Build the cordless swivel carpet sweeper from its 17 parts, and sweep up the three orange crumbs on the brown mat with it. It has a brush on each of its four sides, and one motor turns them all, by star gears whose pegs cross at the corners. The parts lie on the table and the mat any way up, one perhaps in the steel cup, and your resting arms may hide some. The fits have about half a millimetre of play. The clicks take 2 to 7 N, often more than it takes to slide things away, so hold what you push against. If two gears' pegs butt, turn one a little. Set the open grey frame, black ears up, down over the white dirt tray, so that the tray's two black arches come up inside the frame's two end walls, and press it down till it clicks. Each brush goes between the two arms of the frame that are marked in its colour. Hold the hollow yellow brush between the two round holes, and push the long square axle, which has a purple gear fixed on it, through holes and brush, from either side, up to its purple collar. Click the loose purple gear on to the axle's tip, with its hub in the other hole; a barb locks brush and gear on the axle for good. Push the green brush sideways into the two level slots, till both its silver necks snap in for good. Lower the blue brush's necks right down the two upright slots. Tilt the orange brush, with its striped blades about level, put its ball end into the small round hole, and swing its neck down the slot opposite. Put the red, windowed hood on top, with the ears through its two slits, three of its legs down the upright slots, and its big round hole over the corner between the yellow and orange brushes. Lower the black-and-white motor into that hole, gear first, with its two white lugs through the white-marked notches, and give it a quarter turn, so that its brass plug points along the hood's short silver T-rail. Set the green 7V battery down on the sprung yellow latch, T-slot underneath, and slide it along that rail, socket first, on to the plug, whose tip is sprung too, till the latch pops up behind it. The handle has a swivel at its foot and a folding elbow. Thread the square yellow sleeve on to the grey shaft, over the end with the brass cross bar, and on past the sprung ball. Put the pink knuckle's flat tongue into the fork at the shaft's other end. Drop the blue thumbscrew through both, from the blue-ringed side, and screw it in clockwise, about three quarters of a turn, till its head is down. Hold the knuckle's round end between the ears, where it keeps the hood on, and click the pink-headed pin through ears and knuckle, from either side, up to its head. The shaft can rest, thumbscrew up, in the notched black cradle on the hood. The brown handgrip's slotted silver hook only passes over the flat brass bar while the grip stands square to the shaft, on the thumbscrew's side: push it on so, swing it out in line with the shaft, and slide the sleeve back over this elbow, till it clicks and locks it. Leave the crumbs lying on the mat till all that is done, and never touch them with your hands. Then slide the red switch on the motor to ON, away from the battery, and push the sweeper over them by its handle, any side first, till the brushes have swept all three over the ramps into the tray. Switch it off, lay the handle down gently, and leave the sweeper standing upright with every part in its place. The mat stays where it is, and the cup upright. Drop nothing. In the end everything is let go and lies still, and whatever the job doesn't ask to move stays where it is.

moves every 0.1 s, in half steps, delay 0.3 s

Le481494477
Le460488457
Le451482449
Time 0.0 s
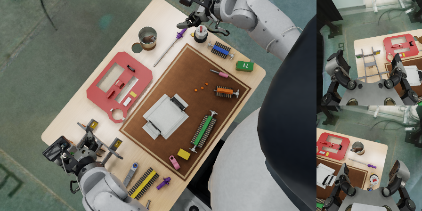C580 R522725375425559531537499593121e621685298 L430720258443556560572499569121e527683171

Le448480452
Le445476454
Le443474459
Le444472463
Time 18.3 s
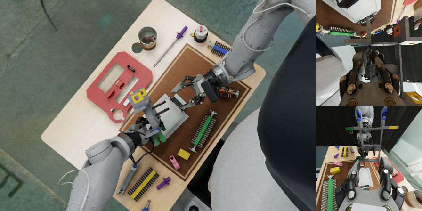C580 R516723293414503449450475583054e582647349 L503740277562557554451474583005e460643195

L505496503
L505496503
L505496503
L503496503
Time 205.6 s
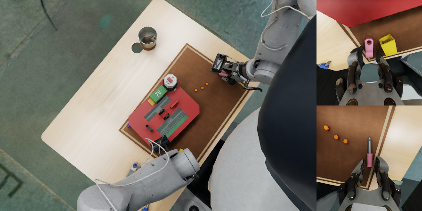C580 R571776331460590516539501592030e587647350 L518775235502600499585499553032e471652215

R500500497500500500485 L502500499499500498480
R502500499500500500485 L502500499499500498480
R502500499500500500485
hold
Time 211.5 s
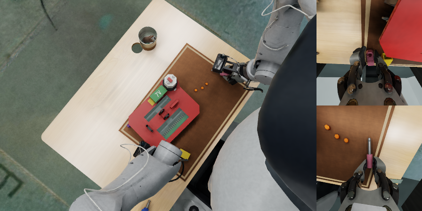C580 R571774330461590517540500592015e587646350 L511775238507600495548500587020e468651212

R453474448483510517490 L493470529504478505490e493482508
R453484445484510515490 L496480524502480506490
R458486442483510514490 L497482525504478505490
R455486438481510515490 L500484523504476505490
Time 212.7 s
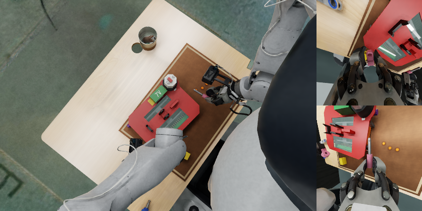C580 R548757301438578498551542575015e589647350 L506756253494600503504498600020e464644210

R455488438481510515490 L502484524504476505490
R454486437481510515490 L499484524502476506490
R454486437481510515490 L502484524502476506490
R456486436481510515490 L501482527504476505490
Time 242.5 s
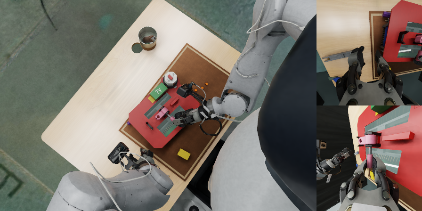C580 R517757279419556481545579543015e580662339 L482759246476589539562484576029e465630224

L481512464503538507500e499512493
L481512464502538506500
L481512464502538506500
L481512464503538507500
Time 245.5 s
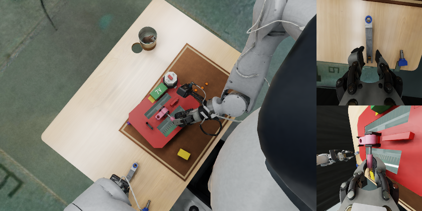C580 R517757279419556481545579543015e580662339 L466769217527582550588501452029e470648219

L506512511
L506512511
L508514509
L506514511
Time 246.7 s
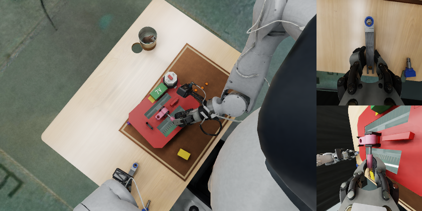C580 R517757279419556481545579542015e580662339 L468777222527582550588500452021e473653218

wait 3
L501472502
L501446502
L502426524497504503490
L505420545495508504490
L509436562494512505490
L511456561492512506490
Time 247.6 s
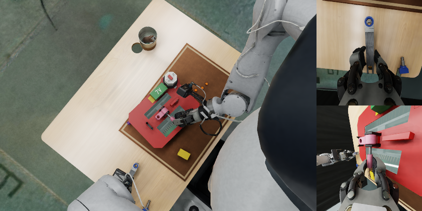C580 R517757279419556481545579542015e580662339 L469771222528582550588500452021e472647222

L515466563494512505490
L516468564494512505490
L516468567494512505490e516438533
L515466570494512505490e510434525
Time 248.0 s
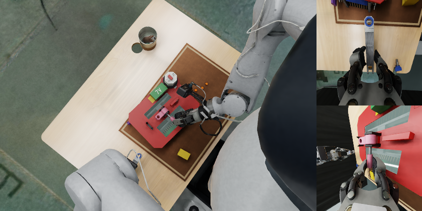C580 R517757279419556481545579542015e580662339 L472760233529586543584500445021e475634235

L508476548498506504490
L509476546498508504490
L515474550493510503490e510452512
L517466571494512505490e509442511
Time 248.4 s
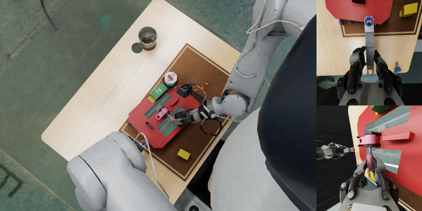C580 R517757279419556481545579542015e580662339 L475754244529589536580499439021e478624242

L508476548500506503490
L509482546498508504490
L512484550494510505490
L514480561498510504490e496468495
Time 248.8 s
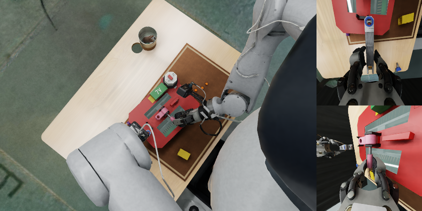C580 R517757279419556481545579542015e580662339 L478749255529591530575498434021e481615245

L505504535498506501490e470492478
L502518522
L505528509
L505524503e476520480
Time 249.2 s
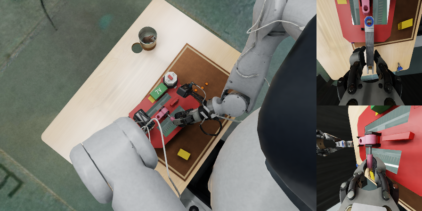C580 R517757279419556481545579542015e580662339 L481747264528593525571498429021e483611247

L501514502e470510476
L501510504
L502512506
L503516503
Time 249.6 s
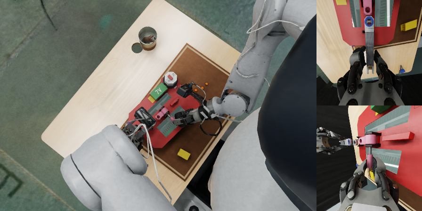C580 R517757279419556481545579542015e580662339 L481751265528593525570497429021e479614244

L503516503e483514483
L503514503e479512481
L501508504
hold
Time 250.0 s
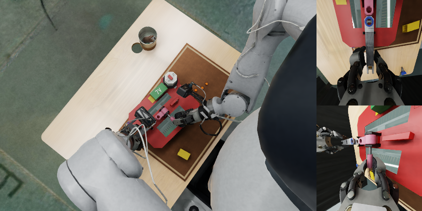C580 R517757279419556481545579542015e580662339 L482753266529592525571498429021e477616242

hold
hold
hold
L500498500499500506490
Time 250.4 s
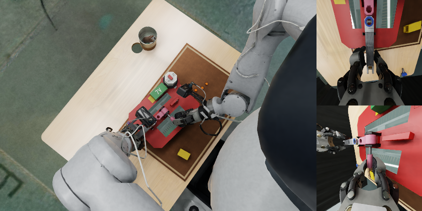C580 R517757279419556481545579542015e580662339 L482755267529592525571498429021e475618240

L500498503499502508490
L503496503
L500498503
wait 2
L498498504
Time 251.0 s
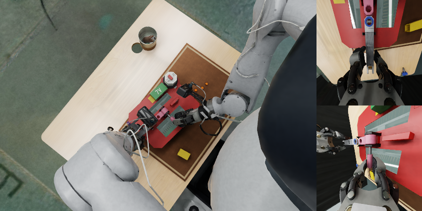C580 R517757279419556481545579542015e580662339 L482755267526593525570500429021e476617240

L499498506
L498498504
Le493498495
hold
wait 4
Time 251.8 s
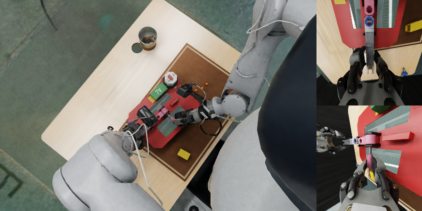C580 R517757279419556481545579542015e580662339 L482755267525594525570500429021e475617240

L503500503
L505500506
L508500507
L508502507
L508502507e490502490
L508502507e487504487
L508502504
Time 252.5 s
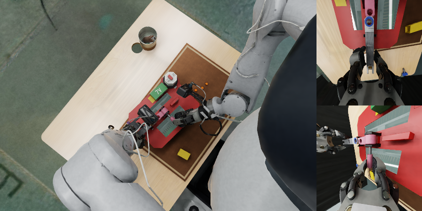C580 R517757279419556481545579542015e580662339 L483755268525594525570500429021e475617240

L506502501
hold
hold
hold
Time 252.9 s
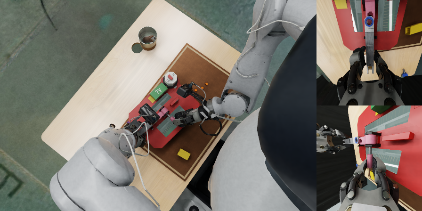C580 R517757279419556481545579542015e580662339 L483755269525594525570500429021e474618239

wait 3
L503500503
L507500505
L508502507
L508502507
R499502498504502499490 L508502507
R497504497509506498490 L508502507e494504492
R499504496506504501490 L507508505506500495490e486516483
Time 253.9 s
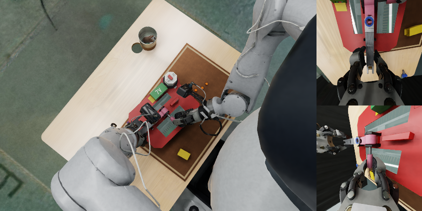C580 R517757279419556481545579542015e580662339 L485755270525593525570500429021e474618239

R500504497505500503490 L503512503511498491490
R502504499 L499512496505498493490
L497512497505500493490
L496512498509500492490
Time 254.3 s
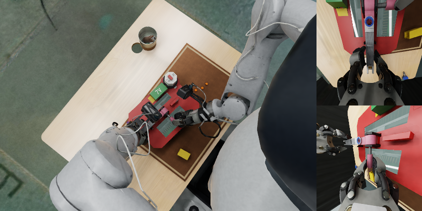C580 R517758279419557485546577544015e579663338 L486756271527593527570501429021e473619238

L498510494506500495490
L498510494503500495490
L499508498505500493490
L496506495
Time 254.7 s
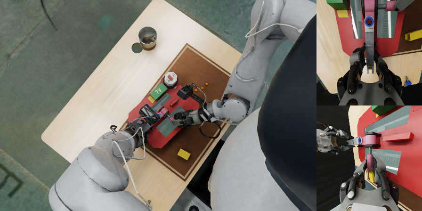C580 R517758279418556486545577546015e579663337 L486758271532589533570501429021e471624235

L497504497
hold
hold
hold
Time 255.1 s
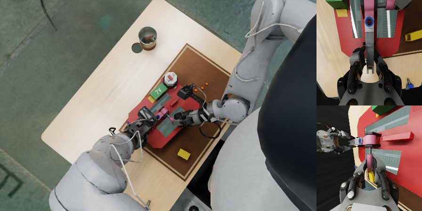C580 R517758279418556486545577546015e579663337 L486760271535587535570500429021e470626233

hold
L500500497500500500514
L500500497500500500512
L500500497500500500510
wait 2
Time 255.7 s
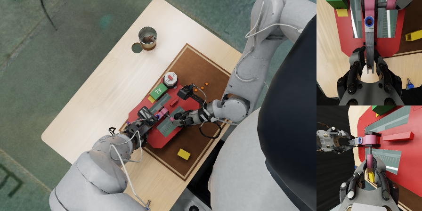C580 R517758279418556486545577546015e579663337 L486760271535587535570500429026e470627233

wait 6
L489478486
L477454472
L481442474498506501500
L498440481498512501500
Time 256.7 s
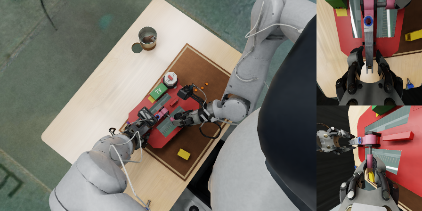C580 R517758279418556486545577546015e579663337 L486759270535587535570500429032e470625233

L520470486500524500510
L531500488501532502510
L541516484498536501507
L543518483498540501500
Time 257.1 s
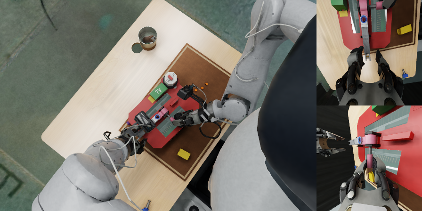C580 R517758279418556486545577546015e579663337 L484749265537587532565500424034e468616233

L544518485498540501500
L544520485498540501500
L544520485498540501500
L544520485498540501500
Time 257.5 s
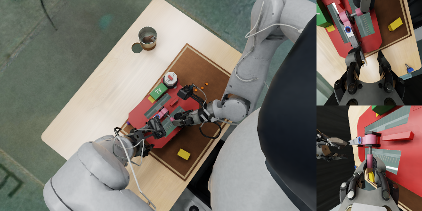C580 R517758279418556486545577546015e579663337 L492751263544587521543501410042e473617237

L544520485500540500500e513520510
L544520485500540500500e508520504
L545518489500536500500
L547518488500538500500
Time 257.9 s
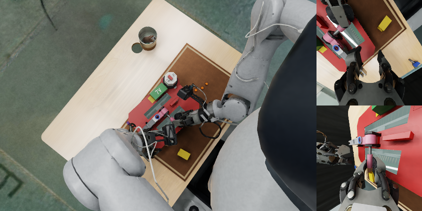C580 R517758279418556486545577546015e579663337 L501755259547588507514500401042e479620243

L547518485498540501500
L546518483498540501500e512522506
L544518485498540501500e506526498
L546516493500532497500
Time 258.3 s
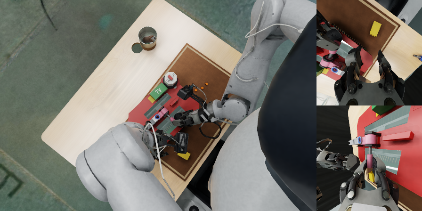C580 R517758279418556486545577546015e579663337 L510758256546588493486500401042e483624245

L532512498500520497500
L522514495500512500500
L514520491500508503500e485526481
L518520491500508500500e477530475
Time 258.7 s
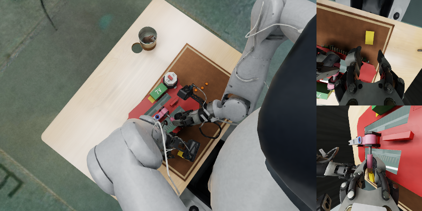C580 R517758279418556486545577546015e579663337 L518762253543588481461499408042e486628247

L520514499
L516512500500502497500
L510512497500504500500
L512512496500506500500e488522482
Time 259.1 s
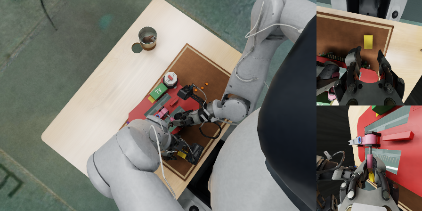C580 R517758279418556486545577546015e579663337 L521765251540589478456498410042e485632245

L512512496e481524477
L513508503
L507504502
hold
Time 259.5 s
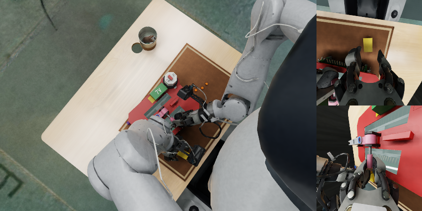C580 R517758279418556486545577546015e579663337 L523767250540589477452498412042e484635243

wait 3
L509514498
L512524496
L515526493
L509518495e496524483
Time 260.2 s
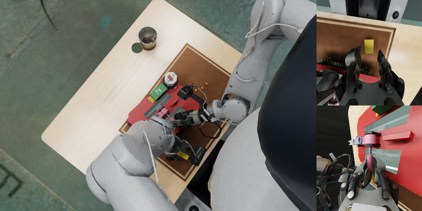C580 R517758279418556486545577546015e579663337 L524769251541589477453499412042e483637241

L506514495e492522481
L509512498
L509514498
L509514498
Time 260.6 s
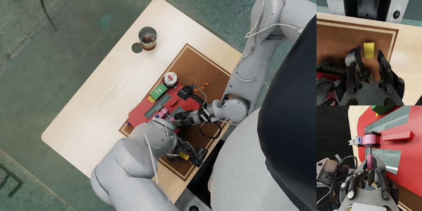C580 R517758279418556486545577546015e579663337 L526773250540589477452499412042e484642240

L507512497
L506512495e496520485
L503508497498502501460e493514485
L506502501500498500460
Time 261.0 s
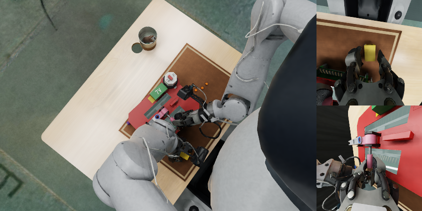C580 R517758279418556486545577546015e579663337 L527775249541589477453499412042e484645238

L505498503502498499471
L502498499500500500471
L501500502500500500471
hold
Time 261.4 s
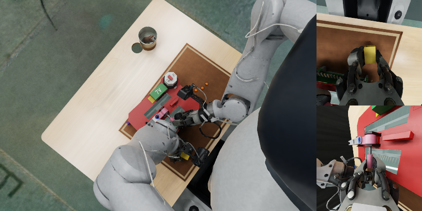C580 R517758279418556486545577546015e579663337 L528777249540589477453498412030e483647236

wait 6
L498468501
L497438503
L475416517
L461410524500496500490
L449434523501484502490
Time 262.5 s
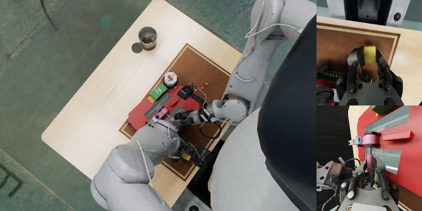C580 R517758279418556486545577546015e579663337 L528773248540588477453498412030e481644236

L445458514501474502490
L443476505500468500490
L440484505500464500490
L441488504501460502490
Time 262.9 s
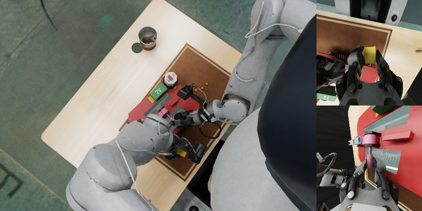C580 R517758279418556486545577546015e579663337 L521758252542588480459498409030e474631235

L441488504501460502490
L442486501500462500490
L440486502500462500490
L440486505500462500490
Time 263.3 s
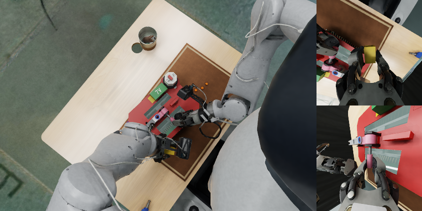C580 R517758279418556486545577546015e579663337 L510755253546588492485499401030e466627226

L440488505501462502490
L440488505501460502490
L442486501500460500490
L441486504500462500490e487484464
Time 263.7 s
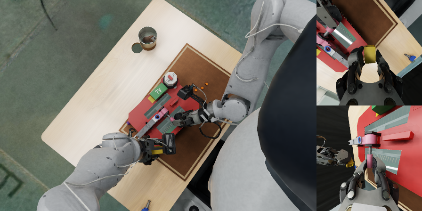C580 R517758279418556486545577546015e579663337 L498753253547588505513498401030e460625217

L441486504500462500490e488484466
L439488501498462501490
L438488499500462503490
L443490503501464502490
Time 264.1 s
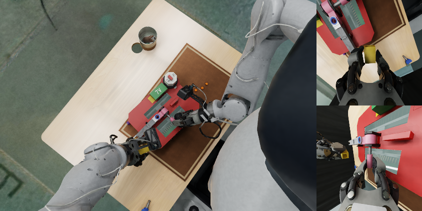C580 R517758279418556486545577546015e579663337 L486750254544588518540498408030e457622208

L446492503500466500490
L460516502500476500490
L477534500500486500490
L492538496500492500490
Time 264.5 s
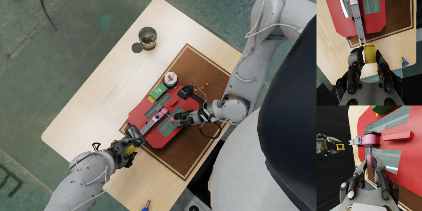C580 R517758279418556486545577546015e579663337 L474748254538588528563498422030e455621201

L494530499500494500490
L501522502
L505518506
L506514508
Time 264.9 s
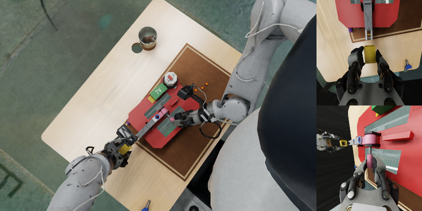C580 R517758279418556486545577546015e579663337 L469754254534588532571499429030e455626200

L505512506
L507512505
L507512505
L505510503
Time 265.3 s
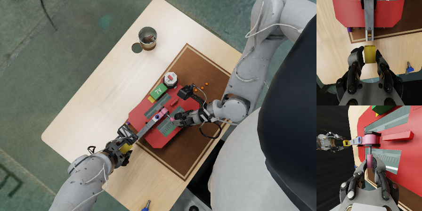C580 R517758279418556486545577546015e579663337 L470758255534588532571498430030e456629201

L503506503
hold
hold
hold
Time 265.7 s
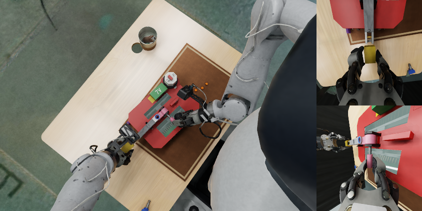C580 R517758279418556486545577546015e579663337 L471760255534588532571498430030e457631203

hold
L501500502501504502490
L504500505503508503490
L508500507501506502490
L508500507
L509498508
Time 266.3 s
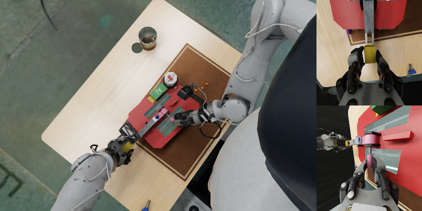C580 R517758279418556486545577546015e579663337 L471760256534588533570499429030e457631203

L510498510
L510498510
L509498511
L505500506
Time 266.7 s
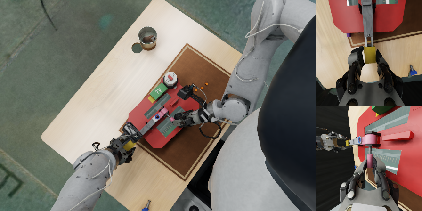C580 R517758279418556486545577546015e579663337 L473760257534588532569500428030e457631204

hold
hold
hold
L506500508
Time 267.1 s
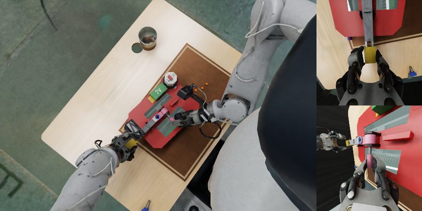C580 R517758279418556486545577546015e579663337 L474760259534588532569500428030e457631205

L514500514
L521498519
L522500518
L522500521
L521500519
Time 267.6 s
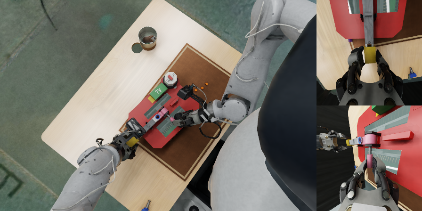C580 R517758279418556486545577546015e579663337 L476760261534588532569500428030e458632206

L521498519
L521498519
L522498521
L519500518
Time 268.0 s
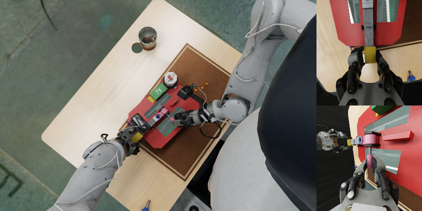C580 R517758279418556486545577546015e579663337 L479760264534588532569500428030e459632208

L516500513
L513500510
L512500511
L510498510
